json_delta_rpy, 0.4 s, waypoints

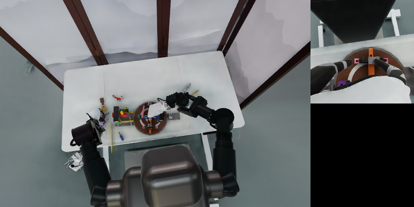R 345 20 139, -51 4 -86, 9 100 -1, 36, tips -31 127 185, -37 178 193, -34 130 137, -57 133 135, -75 133 133. L 461 348 8, 16 -47 -87, 95 31 1, 13, tips 46 132 180, 52 163 187, 48 129 136, 70 130 131, 89 132 128. Camera 40 19 1244, 36 -2 -93, -8 -100 -2

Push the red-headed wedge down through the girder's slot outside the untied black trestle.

{"right": {"position": {"x": -0.1, "y": 0.0, "z": 0.0}, "grip": 0.44, "thumb": {"thumb_x": 0.2, "thumb_y": 0.6, "thumb_z": -0.3}, "index": {"index_x": 0.1, "index_y": -0.8, "index_z": -0.1}}, "left": {"position": {"x": -1.1, "y": -0.5, "z": 10.7}, "rotation": {"roll": 0.0, "pitch": 0.2, "yaw": 0.0}, "grip": 0.00, "index": {"index_x": 0.0, "index_y": 0.1, "index_z": 0.0}, "ring": {"ring_x": -0.1, "ring_y": 0.0, "ring_z": -0.2}}}
